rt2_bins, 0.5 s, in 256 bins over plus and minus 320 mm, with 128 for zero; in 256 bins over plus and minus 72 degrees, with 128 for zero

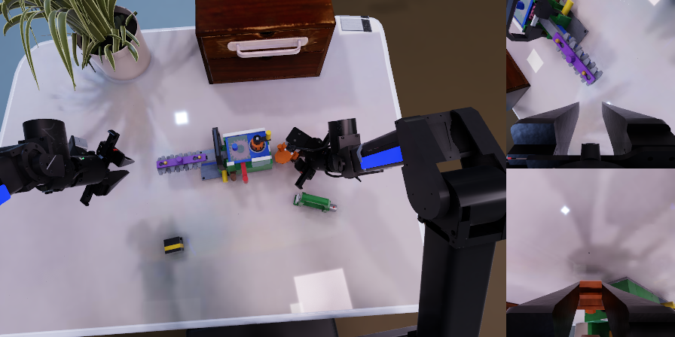R 445 -186 38, 41 44 -80, -73 68 0, 24. L 446 228 162, 31 -35 -88, -63 62 -47, 30. Camera 206 -40 759, 30 -3 -95, -16 -99 -2

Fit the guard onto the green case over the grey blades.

0 92 142 150 142 138 141 222 76 128 113 93 196 138 169
